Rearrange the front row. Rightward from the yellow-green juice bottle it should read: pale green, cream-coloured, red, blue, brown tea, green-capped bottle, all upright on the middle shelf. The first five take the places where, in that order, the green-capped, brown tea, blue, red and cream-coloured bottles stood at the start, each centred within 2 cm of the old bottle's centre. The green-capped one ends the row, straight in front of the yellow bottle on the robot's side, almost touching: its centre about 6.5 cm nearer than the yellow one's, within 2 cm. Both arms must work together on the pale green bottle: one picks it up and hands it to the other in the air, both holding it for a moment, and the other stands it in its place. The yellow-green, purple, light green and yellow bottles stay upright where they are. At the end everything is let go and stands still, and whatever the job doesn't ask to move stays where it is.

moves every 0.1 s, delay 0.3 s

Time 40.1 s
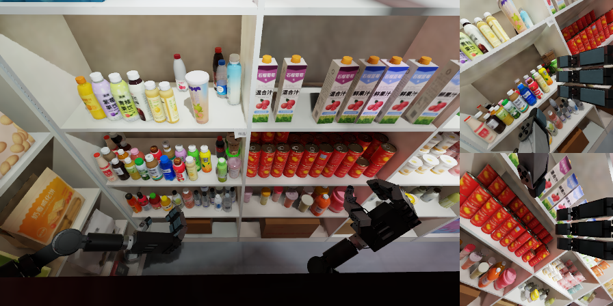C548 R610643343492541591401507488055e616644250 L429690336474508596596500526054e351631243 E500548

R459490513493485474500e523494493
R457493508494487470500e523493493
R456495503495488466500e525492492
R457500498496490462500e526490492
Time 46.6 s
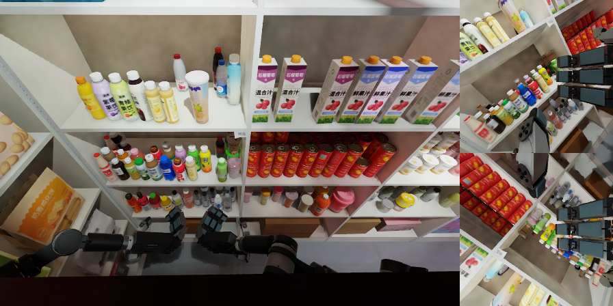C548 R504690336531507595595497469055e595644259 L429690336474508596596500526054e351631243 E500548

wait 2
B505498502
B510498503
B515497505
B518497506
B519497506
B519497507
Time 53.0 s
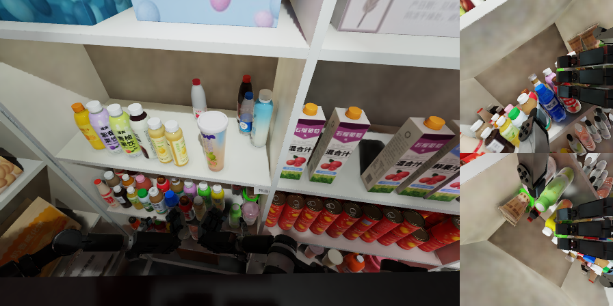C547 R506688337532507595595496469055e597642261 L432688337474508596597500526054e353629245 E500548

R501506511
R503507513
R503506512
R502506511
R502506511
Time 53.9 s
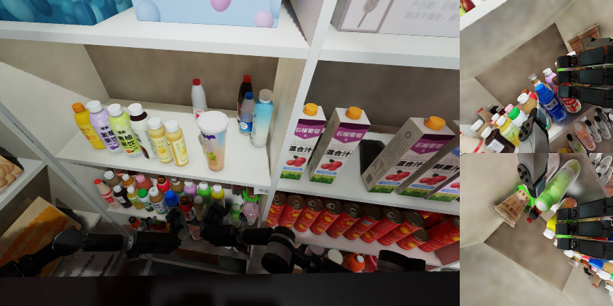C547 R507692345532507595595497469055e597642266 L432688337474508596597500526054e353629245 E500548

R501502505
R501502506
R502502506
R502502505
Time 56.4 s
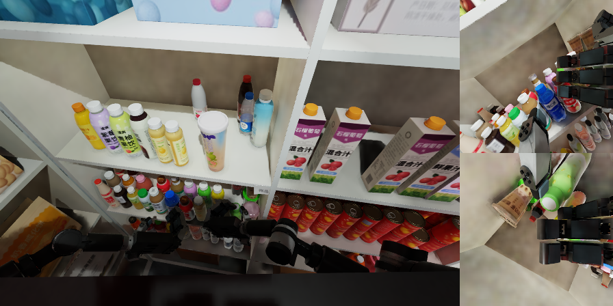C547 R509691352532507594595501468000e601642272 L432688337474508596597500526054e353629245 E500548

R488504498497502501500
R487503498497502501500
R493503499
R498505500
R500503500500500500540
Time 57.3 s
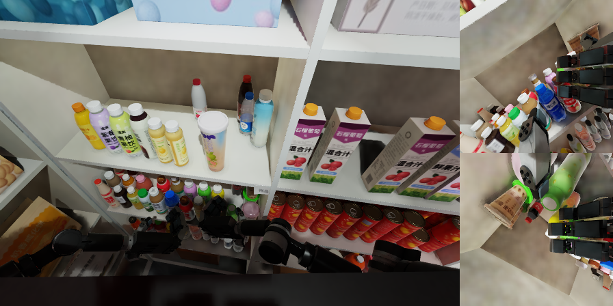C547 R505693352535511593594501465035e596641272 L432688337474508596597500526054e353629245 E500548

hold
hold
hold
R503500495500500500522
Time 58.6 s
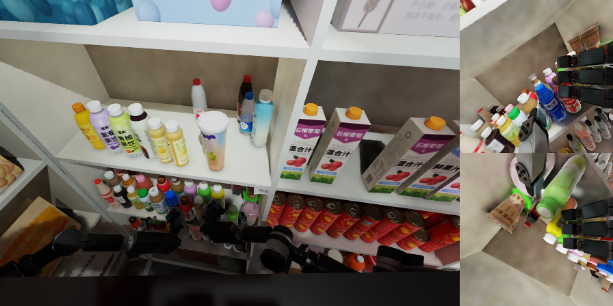C547 R507698348536510593593502464073e597642268 L432688337474508596597500526054e353629245 E500548

R499513500500501500500
R499513500
R499513499500501500500
R500512500
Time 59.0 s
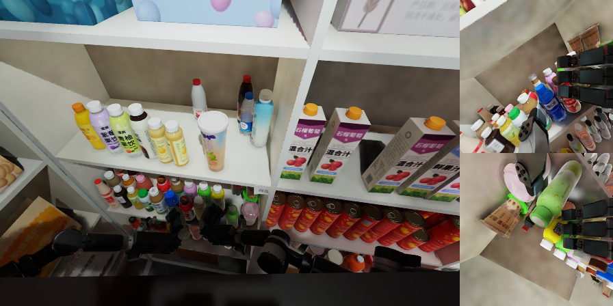C547 R506703348537511592593502462073e596642268 L432688337474508596597500526054e353629245 E500548

R499510500500501500500
R499507500e493499496
R499507499
R499509499499501501500
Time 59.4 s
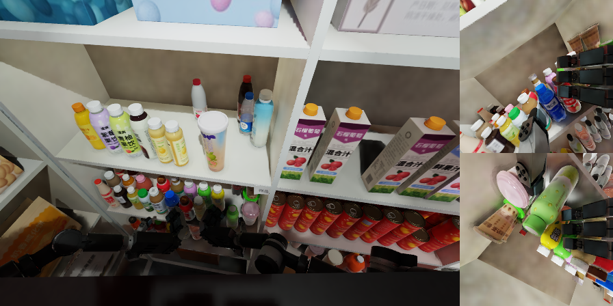C547 R506709348539511592592501461073e594641268 L432688337474508596597500526054e353629245 E500548

R500508500
R500506500
R499506500
R499506500500501500500
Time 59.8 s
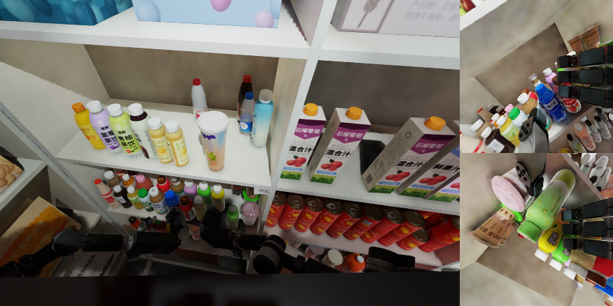C547 R506712347539511591592502460073e592641267 L432688337474508596597500526054e353629245 E500548

R500505500
R499504499
R499504500
R500504500
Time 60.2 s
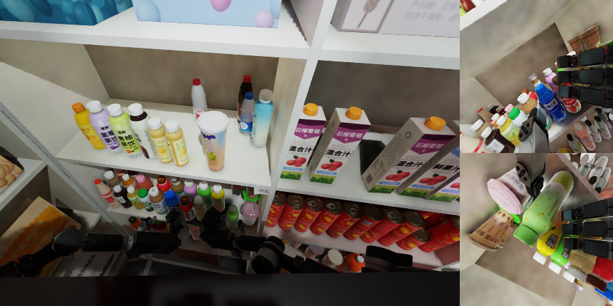C547 R506714347540511591591502460073e591641268 L432688337474508596597500526054e353629245 E500548

R500503500
R500503500
R500503500
R500503500500501500500e495499497
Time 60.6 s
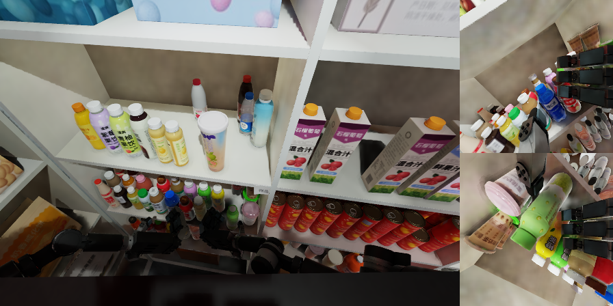C547 R506716347540511591591502459073e590641268 L432688337474508596597500526054e353629245 E500548

R499502500e495499497
R499502499
R500503499
R500503500
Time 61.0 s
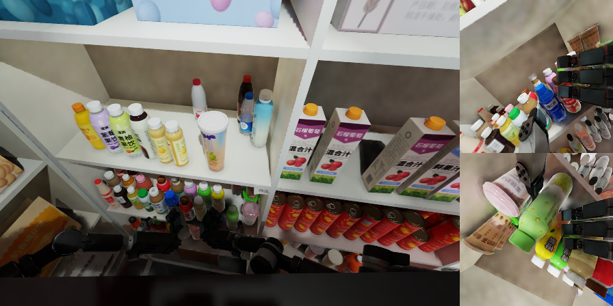C547 R505717348541511591591502459073e589640268 L432688337474508596597500526054e353629245 E500548

R500503500
R500502500
hold
R500500500
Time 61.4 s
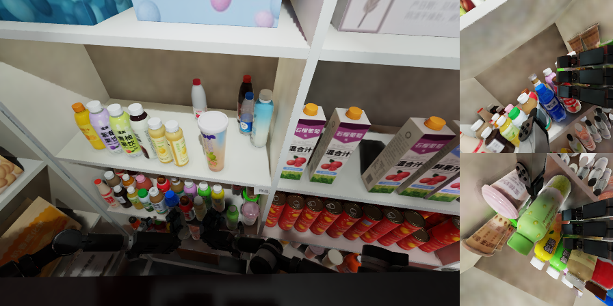C547 R506718347541511591591502459073e588640268 L432688337474508596597500526054e353629245 E500548

R500498500
hold
hold
hold
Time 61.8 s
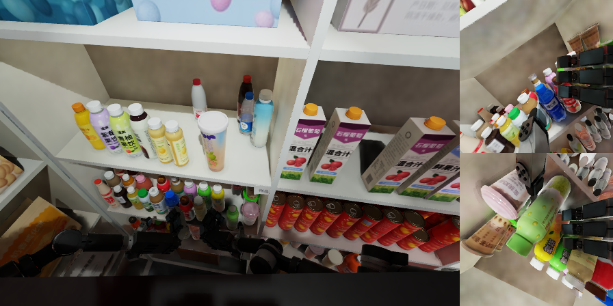C547 R506718347541511591591502459073e588640268 L432688337474508596597500526054e353629245 E500548

hold
R501503501500501500495
R502504503500501500495
R502504503
R502504503
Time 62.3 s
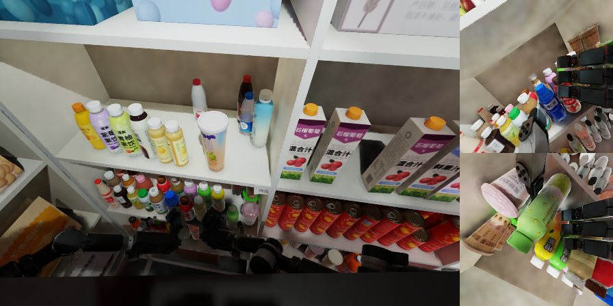C547 R505718348541511591591502459070e588640268 L432688337474508596597500526054e353629245 E500548

R502503503
R502503502
R500502502
R498500502
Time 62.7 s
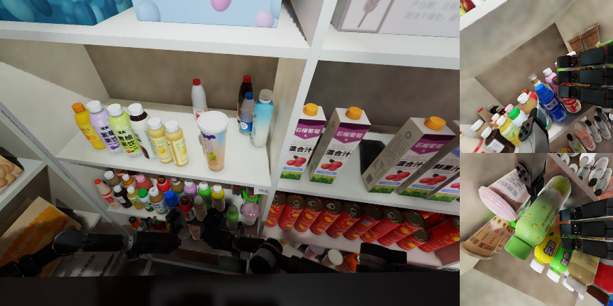C547 R506720348542511590591502458068e588640270 L432688337474508596597500526054e353629245 E500548

R498499501
R499500500500499500460
R500500500500499500460
R500500501500500500495
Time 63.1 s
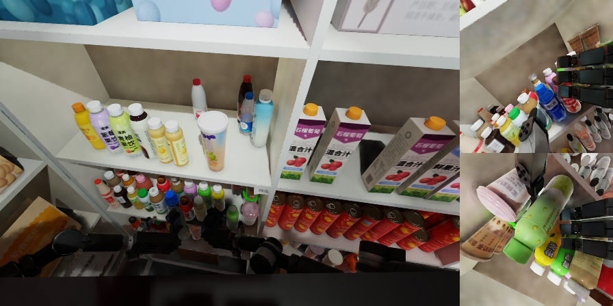C547 R506720349542511590591502458068e588640271 L432688337474508596597500526054e353629245 E500548

hold
hold
hold
hold
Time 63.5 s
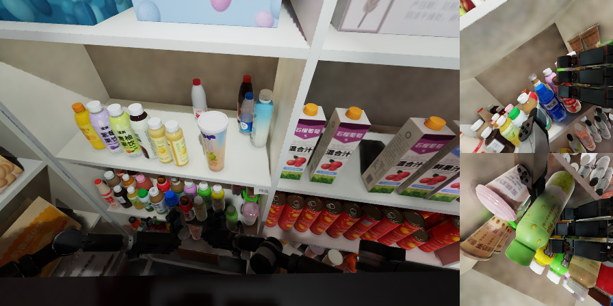C547 R506720349541511591591502459027e588640271 L432688337474508596597500526054e353629245 E500548

hold
R500494500
R500488500
R500493500
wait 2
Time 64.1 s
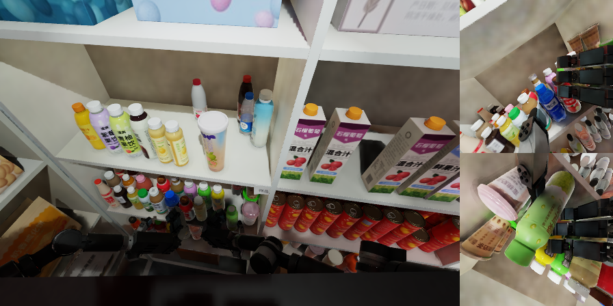C547 R506719349541512590591502458027e588640271 L432688337474508596597500526054e353629245 E500548

hold
hold
R498498498e499500496
R495495492501500501500e496500487
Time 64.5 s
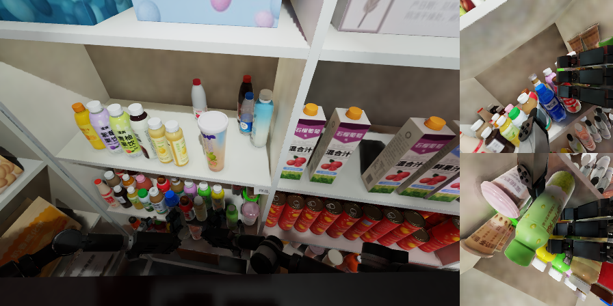C547 R506718349541511590591502458027e589640269 L432688337474508596597500526054e353629245 E500548

R492492485501499503500e494500477
R494491482501500503500e492498470
R501494480501502502500e491497465
R508496483502503501500e491495465
R514499486501503500500e493494469
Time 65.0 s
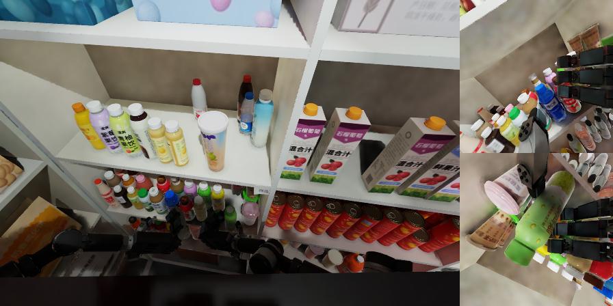C547 R504715346540510591591505459027e587640263 L432688337474508596597500526054e353629245 E500548

R515501490500503499500e495494476
R511503492500502499500e496496485
R504502496e498498494
R501501499
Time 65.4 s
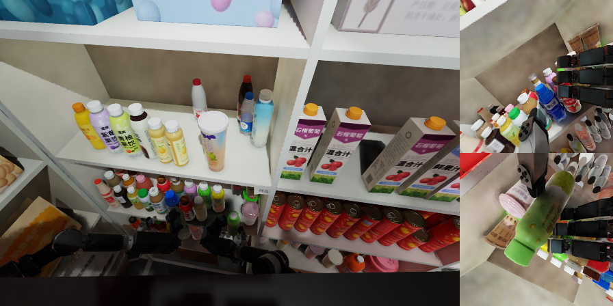C547 R508713340543508590590506456027e584638250 L432688337474508596597500526054e353629245 E500548

hold
hold
hold
R503503494e501500495
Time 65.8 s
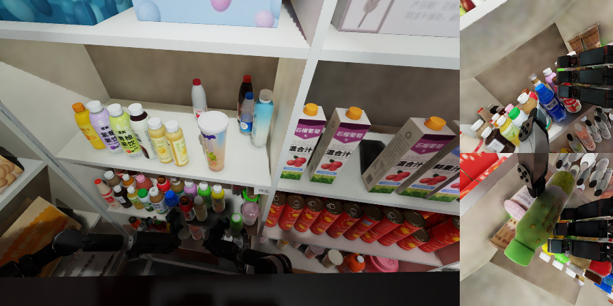C547 R510713338544507589589506455027e584637245 L432688337474508596597500526054e353629245 E500548

R514508480498501501500e509499482
R528513464497502502500e521498468
R540513453497502502500e530495457
R550511446498503501500e535490451
R552506448499503500500e535485452
R550501454499503500500e533482457
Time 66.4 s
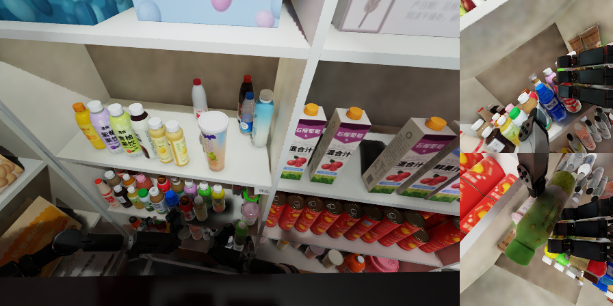C547 R518716328545509589589507454027e589636237 L432688337474508596597500526054e353629245 E500548

R541498463e527483466
R525498477499501499500e516488479
R510500491e506495492
R502500498
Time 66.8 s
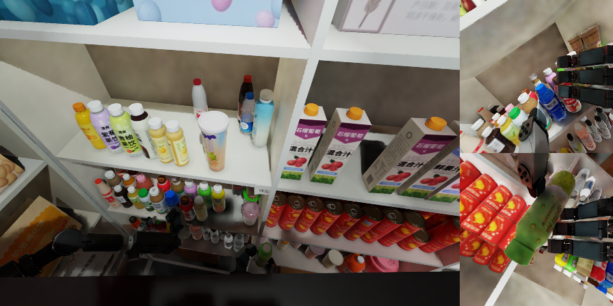C547 R539717309548510587587507451027e603631219 L432688337474508596597500526054e353629245 E500548

hold
hold
hold
L509505502499499500500e508506505
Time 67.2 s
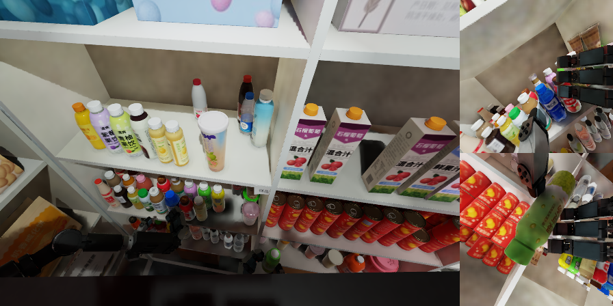C547 R544716305549510587587506450027e606628214 L432688337474508596597500526054e354630246 E500548

L534513508496496498500e526518515
L566515515496495495500e547528529
L589504520498497493500e559528539
L588492520500500494500e557520540
L562487515502501496500e539510529
L526492507e516503512
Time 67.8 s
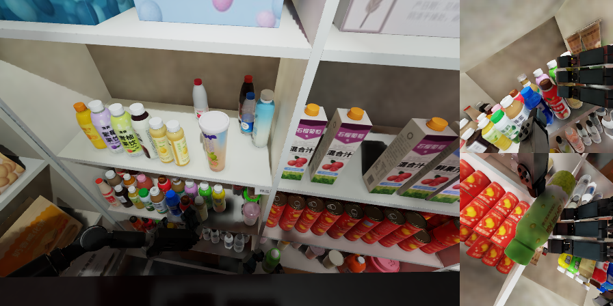C547 R544716305549510587587506450027e606628214 L451694341469515594595497531054e365636253 E500548

L505498502
hold
hold
hold
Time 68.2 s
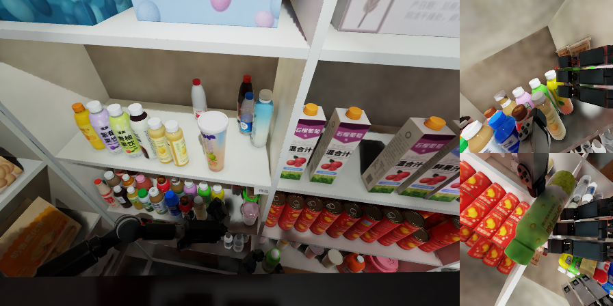C547 R544716305549510587587506450027e606628214 L472690346470515594595492531054e380641264 E500548

L501503507502502504500e499499515
L500507524506504511500e496493544
L496506530507504513500e496491548
L497501518505502507500e498494524
L499499505
hold
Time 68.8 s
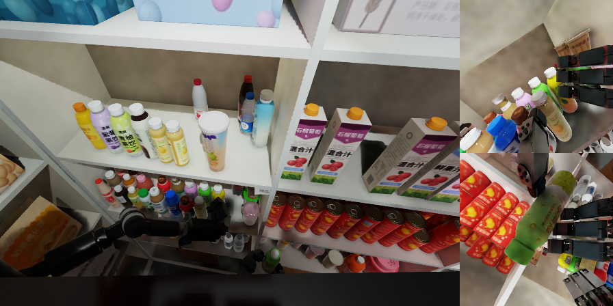C547 R544716305549510587587506450027e606628214 L472693351472509596596500528054e379640273 E500548

hold
hold
hold
L500501504
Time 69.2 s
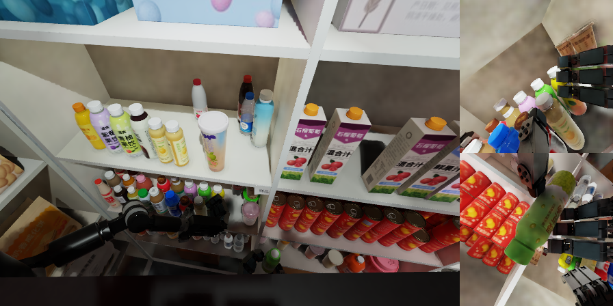C547 R544716305549510587587506450027e606628214 L471693355473505596596503527054e378638278 E500548

L499501507
L498501508
L498502507
L499501506
L499501506
L500501505
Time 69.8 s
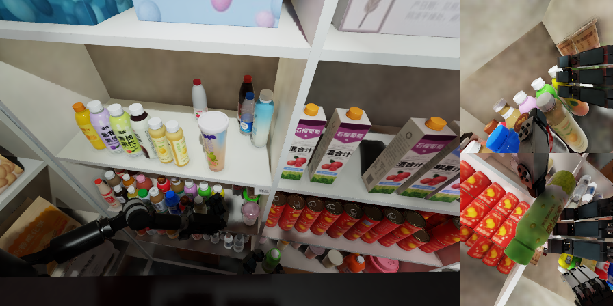C547 R544716305549510587587506450027e606628214 L470694357473505596596503527054e378638280 E500548

L502501504
L502501503
L501500502500500500460
L500500501500500500460
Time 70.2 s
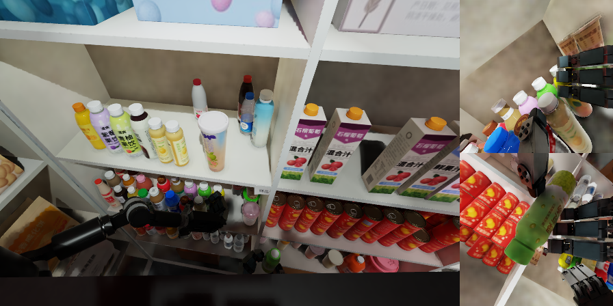C547 R544716305549510587587506450027e606628214 L470694359473505596596503527054e378637282 E500548

L500500500500500500487
L500500500500500500488
hold
hold
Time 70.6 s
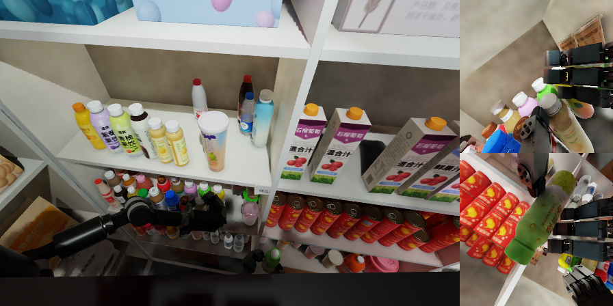C547 R544716305549510587587506450027e606628214 L471694360473505596596503527007e379637283 E500548

hold
L499495501501500498500
L498489503501500495500
L498488503501500495500
L499494502
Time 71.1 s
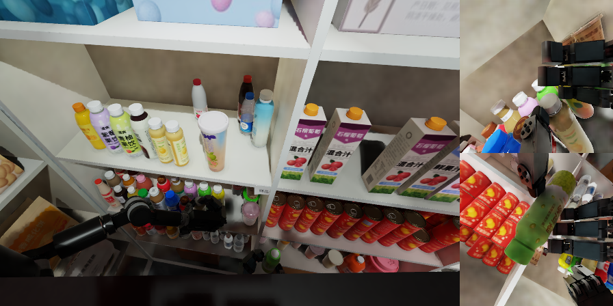C547 R544716305549510587587506450027e606628214 L470694360473505596596503527000e378637283 E500548

hold
hold
hold
hold
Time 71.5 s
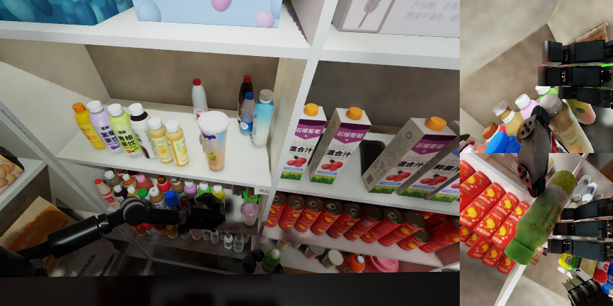C547 R544716305549510587587506450027e606628214 L470691360473506596596498527000e375636283 E500548

L515495492500504499500e507503498
L544484475499512497500e521507493
L549481471499513496500e525508492
L525490485499506497500e512504496
L505498498
